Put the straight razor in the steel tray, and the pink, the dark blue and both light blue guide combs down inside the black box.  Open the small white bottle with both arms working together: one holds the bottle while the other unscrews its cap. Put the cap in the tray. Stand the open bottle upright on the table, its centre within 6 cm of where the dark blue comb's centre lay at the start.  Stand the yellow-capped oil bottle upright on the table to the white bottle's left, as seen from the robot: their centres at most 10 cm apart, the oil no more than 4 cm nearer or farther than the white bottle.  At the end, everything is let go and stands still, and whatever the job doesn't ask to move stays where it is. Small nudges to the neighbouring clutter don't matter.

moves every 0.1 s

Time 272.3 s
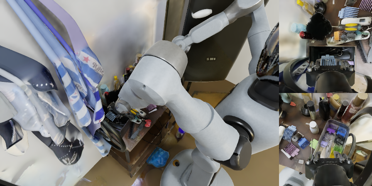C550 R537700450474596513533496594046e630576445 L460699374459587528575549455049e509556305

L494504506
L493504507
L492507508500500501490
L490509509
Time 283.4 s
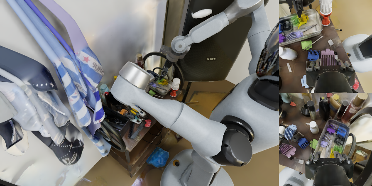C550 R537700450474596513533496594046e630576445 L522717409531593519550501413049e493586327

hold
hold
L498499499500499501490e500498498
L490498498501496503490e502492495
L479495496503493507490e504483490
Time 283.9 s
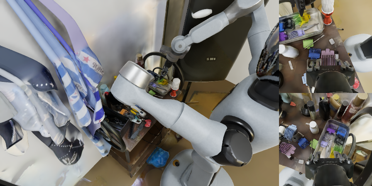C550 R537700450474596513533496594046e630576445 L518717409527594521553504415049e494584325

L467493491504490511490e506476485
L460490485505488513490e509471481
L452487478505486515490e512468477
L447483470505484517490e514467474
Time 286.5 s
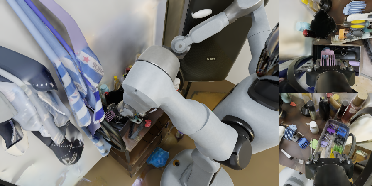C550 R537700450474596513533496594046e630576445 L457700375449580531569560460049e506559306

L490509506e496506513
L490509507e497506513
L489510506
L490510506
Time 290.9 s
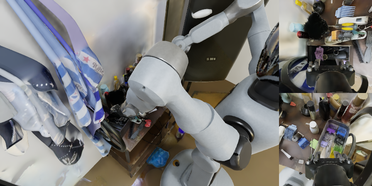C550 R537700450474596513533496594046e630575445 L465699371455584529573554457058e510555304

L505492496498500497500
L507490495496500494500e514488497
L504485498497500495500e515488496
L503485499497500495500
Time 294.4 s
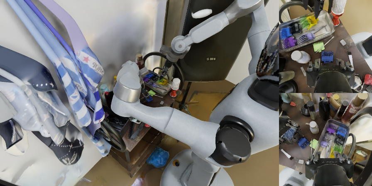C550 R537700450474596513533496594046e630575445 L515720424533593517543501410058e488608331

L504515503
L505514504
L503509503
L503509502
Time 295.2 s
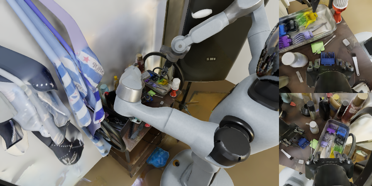C550 R537700450474596513533496594046e630575445 L518729426533593517543501410058e489614334

L502503502
L502502501499501501477
L501501501499501501477
L500500501500500500484
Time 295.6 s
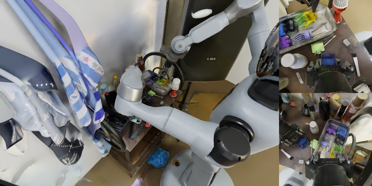C550 R537700450474596513533496594046e630575445 L519729426533593516542501409050e490614335

L500500500500500500486
L500500500500500500486
L500500500500500500486
L502495500
L503489500
L503485500
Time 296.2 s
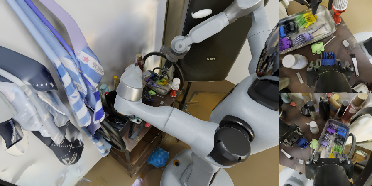C550 R537700450474596513533496594046e630575445 L519727426533593516542501409050e490613335

L503484500
L503490500
L503490500
L503488499
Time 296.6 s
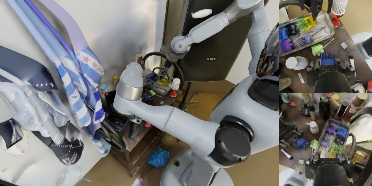C550 R537700450474596513533496594046e630575445 L520722426533593516542500409050e489610334

L503484501
L504485501
L503490500
L501496500
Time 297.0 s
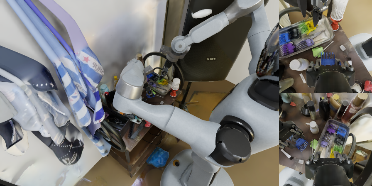C550 R537700450474596513533496594046e630575445 L521718426533593516542501409050e490607333

hold
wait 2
L499499498e500497499
L495498495500499503490e501488498
L490496490501499506490e503476496
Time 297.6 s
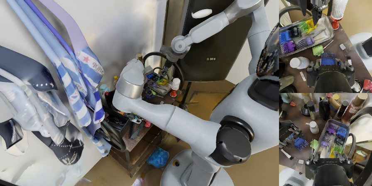C550 R537700450474596513533496594046e630575445 L520717425530594517543502410050e490603332

L485494483500498507490e506465494
L477494475499496508490e509458491
L468493468499494510490e513452488
L462491460499491512490e517448484
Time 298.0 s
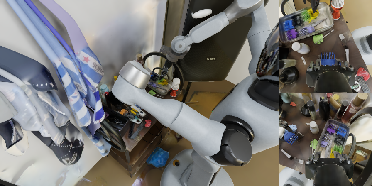C550 R537700450474596513533496594046e630575445 L508714416516597519551509414050e494586328

L454488451499488512490e521446480
L449485443499486512490e524447477
L446481439500483512490e526451474
L448478437500481512490e528456473
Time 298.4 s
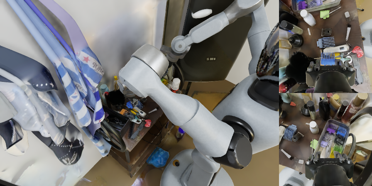C550 R537700450474596513533496594046e630575445 L485706394494597521568520429050e504565318

L452478436501481511490e528462474
L460478440501482509490e526468475
L469481447501484507490e523475478
L478485460501488506490e518482484
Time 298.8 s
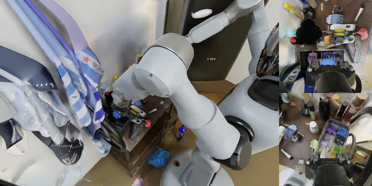C550 R537700450474596513533496594046e630575445 L468698372476595520580531449050e513553309

L489491475501493503490e511490490
L497497490e505496496
L499499498
hold
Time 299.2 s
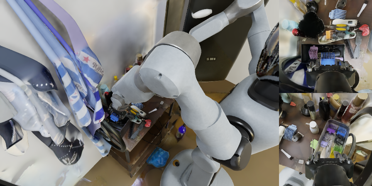C550 R537700450474596513533496594046e630575445 L466696368474595520582532453050e515551307

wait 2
L498505501
L497511501
L496515501
L495515501
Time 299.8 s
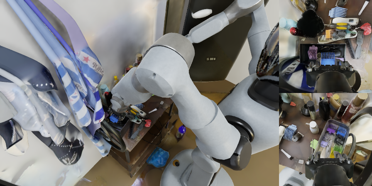C550 R537700450474596513533496594046e630575445 L465700368474595519582533452050e513553308

L495514502e485512499
L496510501e488509497
L496510501
L495512502
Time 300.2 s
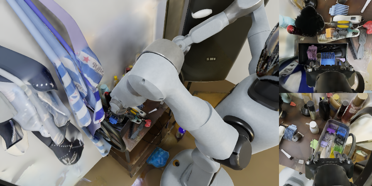C550 R537700450474596513533496594046e630575445 L463705368474594520582533452050e509557309

L496514502
L495514502
L495514501500501500490
L497510501
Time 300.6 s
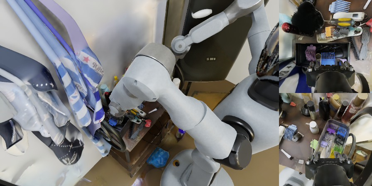C550 R537700450474596513533496594046e630575445 L461710369474595519581532452050e506561312

L497510501
L496512502
L497509501
L498504501
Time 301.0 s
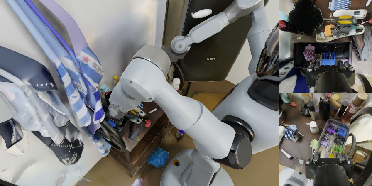C550 R537700450474596513533496594046e630575445 L460714369474595519581532452050e504563313

L499501501500500500514
L500501500500500500506
hold
hold
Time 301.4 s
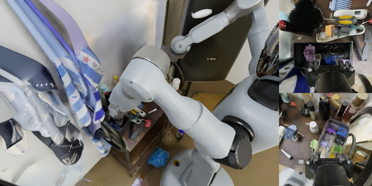C550 R537700450474596513533496594046e630575445 L460714369474595520581532452056e504563313

hold
hold
L503495500
L506490499
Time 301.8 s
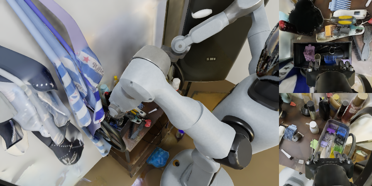C550 R537700450474596513533496594046e630575445 L461713369474595520581532452056e504563313

L507486499
L508487498
L507487498
L507487497
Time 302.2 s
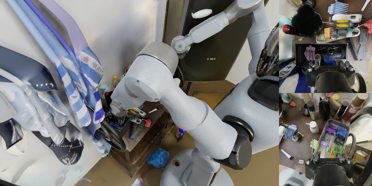C550 R537700450474596513533496594046e630575445 L464708369474595520581532452056e507559310

L506490498
L506490498
L507488497e506492490
L507486498e507492488
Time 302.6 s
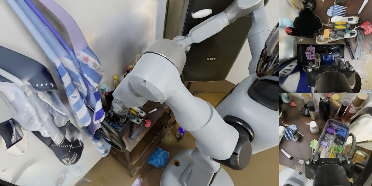C550 R537700450474596513533496594046e630575445 L466703368474595519581533452056e510555307

L508487498
L508487498
L507487498
L506490498
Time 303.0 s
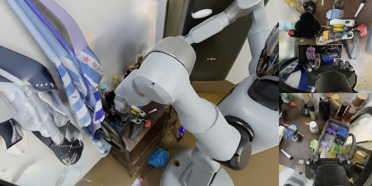C550 R537700450474596513533496594046e630575445 L469698367474595520581532452056e513553304

L503495499
L501498499
hold
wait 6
L502501505501500500500e499501501
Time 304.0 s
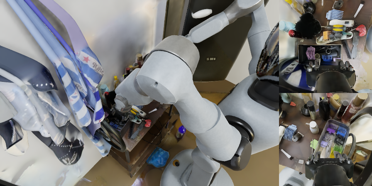C550 R537700450474596513533496594046e630575445 L469697367474594520581533452056e514552304

L505503518504500499500e495504503
L511507535509499498500e490509507
L516508552513497497500e485514509
L522508562516496496500e480519511
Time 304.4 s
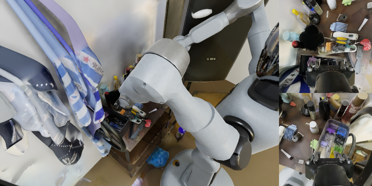C550 R537700450474596513533496594046e630575445 L474699384475591532584537460056e509556307

L525505570519494495500e478523513
L526504572520490494500e476528514
L525501571520486492500e474532515
L523500564520483491500e474536514
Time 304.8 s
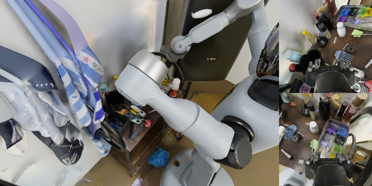C550 R537700450474596513533496594046e630575445 L484700413475581553592536487056e500568313

L517499555518479490500e475538513
L514503541514476488500e476541511
L508505529511473488500e478542509
L506510515508471487500e481543508
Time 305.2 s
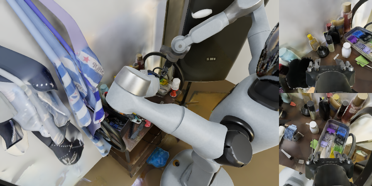C550 R537700450474596513533496594046e630575445 L488701427467575557594520529056e491584317

L506515503504472486500e483542505
L506519492500473486500e485541503
L507520484497474487500e488538501
L511520479495477487500e491535500
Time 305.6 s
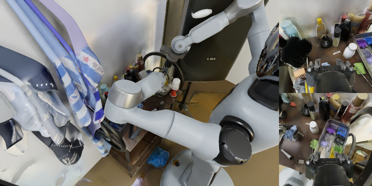C550 R537700450474596513533496594046e630575445 L491710422463584540578504563056e485600319

L512518477494480488500e493530499
L510515479494484490500e495524498
L509511484495489493500e496518498
L504506490497493496500e498511498
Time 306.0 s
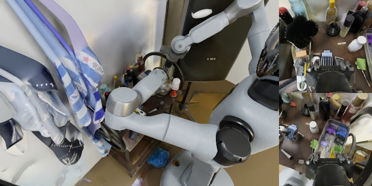C550 R537700450474596513533496594046e630575445 L496716414467591526564501577056e483609319

L501502496500497498500e499505498
L498500499
hold
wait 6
L498506502
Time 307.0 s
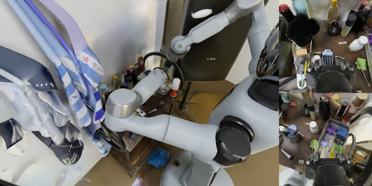C550 R537700450474596513533496594046e630575445 L496716413468591526563500578056e483610318

L495511503500502500500
L494514504
L494513504499502500500e499517501
L495513504e499517500
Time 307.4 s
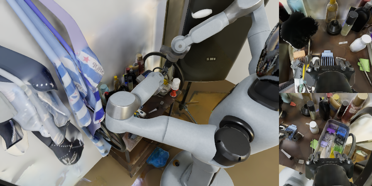C550 R537700450474596513533496594046e630575445 L494721415468591526565501576056e483614318

L496510502500501500500
L495509504
L495512504
L495514504
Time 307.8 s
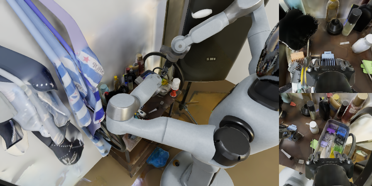C550 R537700450474596513533496594046e630575445 L492726416469591527566500575056e482617319

L498509502
L498505501
L499503502
L500503501499500500477
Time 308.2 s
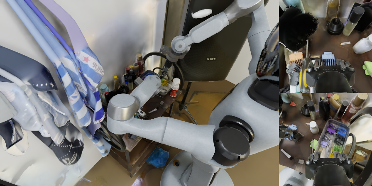C550 R537700450474596513533496594046e630575445 L491728417468591527565500576052e483619320

L501502500499500500477
L501501500500500500484
L501501500500500500486
L501501500500500500486
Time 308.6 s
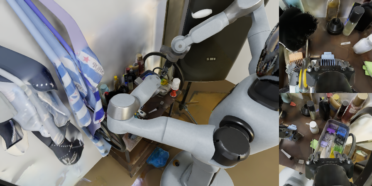C550 R537700450474596513533496594046e630575445 L491728417468591527565501576048e483619320

L501501500500500500486
L502495499
L503489498
L502484499
L500482499
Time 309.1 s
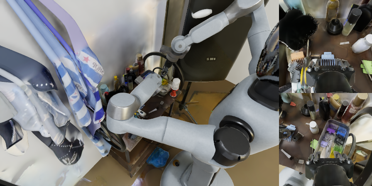C550 R537700450474596513533496594046e630575445 L492724416468591526565501576048e483617319

L501483499
L502483499
L502483499
L501485499
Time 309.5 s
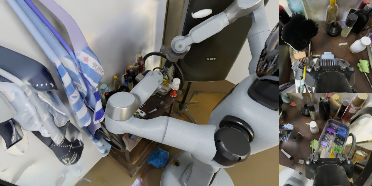C550 R537700450474596513533496594046e630575445 L493719415468591526565501576048e482614317

L504487497
L506488494e498502492
L508488494e497503492
L509489494
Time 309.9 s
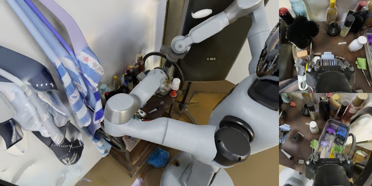C550 R537700450474596513533496594046e630575445 L496714413468591526565501576048e482614315

L507491495
L502494499
L499497500
L499497501
L499498501
L499498501
L499497501
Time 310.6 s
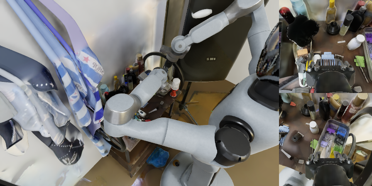C550 R537700450474596513533496594046e630575445 L497713412468591527566501576048e482613314

L499498501
hold
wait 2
L497498496e498501494
L489494486500499498490e495507478
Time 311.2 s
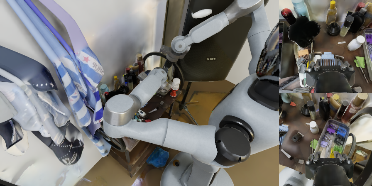C550 R537700450474596513533496594046e630575445 L496712411469591527565500576048e481614311

L479489473500497497490e492514457
L469484460501494497490e492518440
L463480450502494499490e497518428
L457476442502493501490e504517423
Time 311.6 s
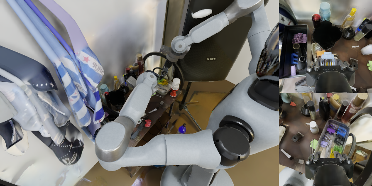C550 R537700450474596513533496594046e630575445 L480704392468591525558498581048e479620287

L457475439501493503490e511514426
L460476442501494505490e515509435
L470481451500495505490e516505449
L483488469499497503490e511503470
